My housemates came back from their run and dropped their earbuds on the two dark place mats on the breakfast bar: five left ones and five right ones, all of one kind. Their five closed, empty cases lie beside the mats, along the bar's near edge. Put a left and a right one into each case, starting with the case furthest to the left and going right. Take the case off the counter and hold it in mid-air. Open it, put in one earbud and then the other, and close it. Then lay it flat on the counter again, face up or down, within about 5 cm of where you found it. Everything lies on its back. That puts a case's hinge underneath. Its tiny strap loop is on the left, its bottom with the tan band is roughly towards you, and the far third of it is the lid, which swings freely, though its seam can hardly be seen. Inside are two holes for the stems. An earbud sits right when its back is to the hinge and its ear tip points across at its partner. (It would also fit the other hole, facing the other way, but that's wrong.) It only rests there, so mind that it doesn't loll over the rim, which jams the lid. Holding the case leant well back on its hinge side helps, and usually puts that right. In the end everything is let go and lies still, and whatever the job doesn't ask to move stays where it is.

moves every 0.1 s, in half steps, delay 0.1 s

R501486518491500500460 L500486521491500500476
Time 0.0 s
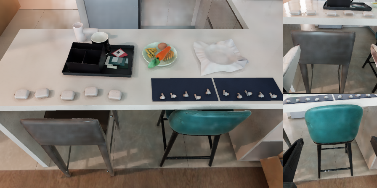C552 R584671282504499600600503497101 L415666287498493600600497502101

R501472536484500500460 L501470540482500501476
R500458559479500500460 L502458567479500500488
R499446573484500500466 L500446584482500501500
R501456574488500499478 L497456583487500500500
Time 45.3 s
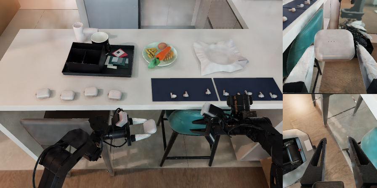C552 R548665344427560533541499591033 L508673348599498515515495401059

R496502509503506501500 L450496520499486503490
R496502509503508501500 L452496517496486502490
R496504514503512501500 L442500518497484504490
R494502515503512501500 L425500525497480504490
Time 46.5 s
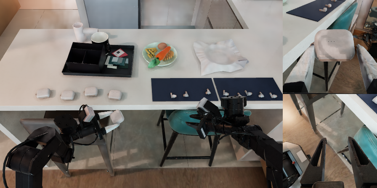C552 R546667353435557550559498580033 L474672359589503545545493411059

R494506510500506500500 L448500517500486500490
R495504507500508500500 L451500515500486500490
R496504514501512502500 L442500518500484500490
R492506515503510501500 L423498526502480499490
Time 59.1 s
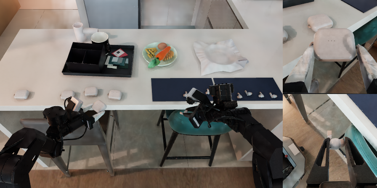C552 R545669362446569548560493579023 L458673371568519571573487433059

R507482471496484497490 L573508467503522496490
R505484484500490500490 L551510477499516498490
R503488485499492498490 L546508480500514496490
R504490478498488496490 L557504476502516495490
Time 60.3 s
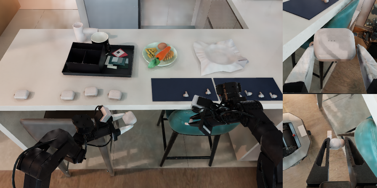C552 R548665349441576528538496592023 L490675358589509545546489412059

R501492477496488497490 L574502469504522495490
R500492487499494498490 L549504478501514497490
R498492488499492498490 L546504480503514496490
R496494480499488498490 L557502476504518495490
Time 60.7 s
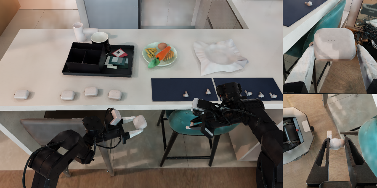C552 R548665345441578522531497595023 L501676354593506536536490407059

R494494476497486499490 L572502470504522495490
R494494485499492498490 L549506478501514497490
R492498489499494498490 L546504480503514496490
R489502483498490496490 L557502476504518495490
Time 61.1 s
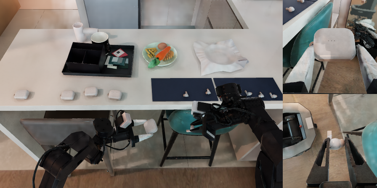C552 R547665341440579516525499597023 L511676349597503525525491404059

R488504477498488496490 L572502470504522495490
R491502487499492498490 L548506476501514497490
R492500486499494498490 L545506478503514496490
R491502484499492498490 L552506474503518496490
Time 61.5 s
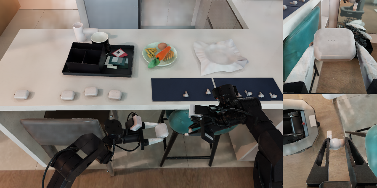C552 R546666338441580511519500598023 L522676345599500514514494401059

R489502483499490498490 L559504470504520495490
R491500487499494498490 L543506474502516499490
R493498492 L532506483502512499490
R496498493502496499490 L528504485501512497490
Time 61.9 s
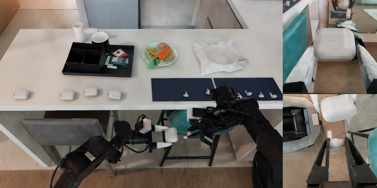C552 R544667336441580508515501599023 L531677340600497502502496400059

R496498493 L525502484503512496490
R497498495 L523504483501510497490
R497498495499498498490 L518502488502508499490
R497498495 L517500489502506499490
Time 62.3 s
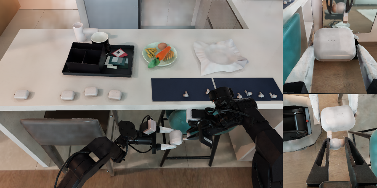C552 R544668335442581506514502599023 L535677338600496496496497400059

R495496496 L515500490501506497490
R496496497503496501490 L514502488501506497490
R496496497 L515504490500506500490
R496496497 L510502490
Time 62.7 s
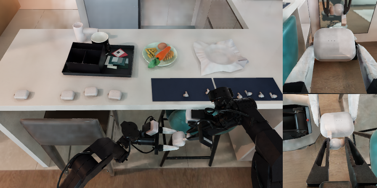C552 R544668335442581505512502599023 L538678337600495492492499400059

R496496497 L506498494
R497496499
R499496498
hold
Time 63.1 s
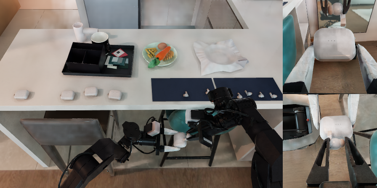C552 R544668334442581505512502599023 L539678336599495491491498400059

hold
R499506503499498503490
R501512506499498507490
R509514504
R517514502
R522510499
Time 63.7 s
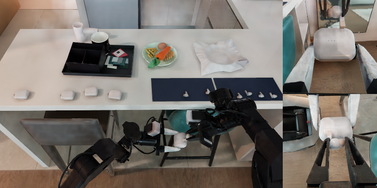C552 R544669334439579504510502599023 L539678336599495491491498400059

R527510499
R527516499
R522522499
R513526500
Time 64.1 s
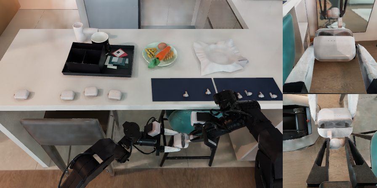C552 R548671334439579504510502599023 L539679336599496491491497400059

R508530498
R508516498
R510500497
R497480495
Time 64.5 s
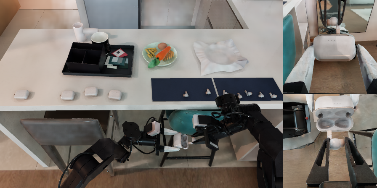C552 R550675334440580505511502599023 L539678336599495490490498400059

R483466489
R480478493 L499504503
R483494493 L499506503
R489504497 L498506501
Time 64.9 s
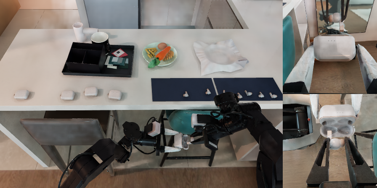C552 R548671333439579504510503599023 L539678335599495490490499401059

R488508495 L498506501
R489508497 L498504501
R494504497
hold
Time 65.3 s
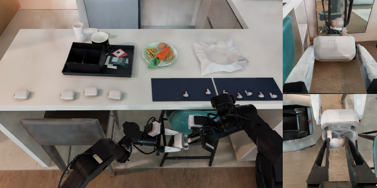C552 R545673332439579504510503599023 L539678335599495490490499401059

hold
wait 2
R496502497
R493504495501500497490
R490506494
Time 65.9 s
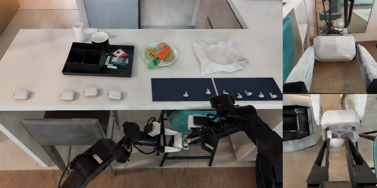C552 R545673332439579504511503599023 L539678335599495490490499401059

R489506497
R493508495
R493510492
R497506495
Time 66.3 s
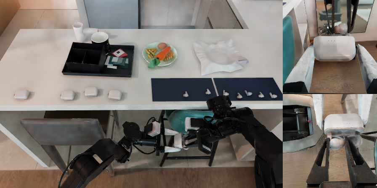C552 R543675331440580504510503599023 L539678335599495490490498401059

R495506498
R490506503
R488508502
R490508503
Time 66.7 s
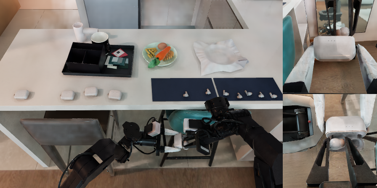C552 R542675331440580504511502599023 L539678335599495490490498401059

R496506502
hold
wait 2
R500502500500502500514
R500502500500500500505
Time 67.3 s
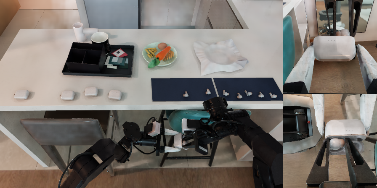C552 R541676331440580505511502599024 L539678335599495490490498401059

hold
hold
hold
hold
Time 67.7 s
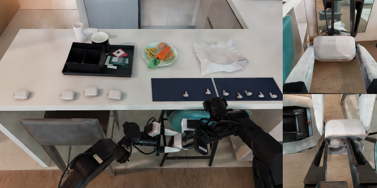C552 R541676331440580505511502599028 L539678335599495490490498401059

hold
R509494500
R516488500501502502500
R526484502
R534480500
R543476516505514504506
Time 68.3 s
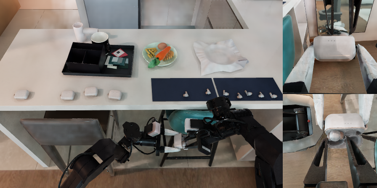C552 R544675331440580505511502599028 L539678335599495490490498401059

R550474534507528508506
R544480547510536510500
R530490552510536510500
R518498554512534509500
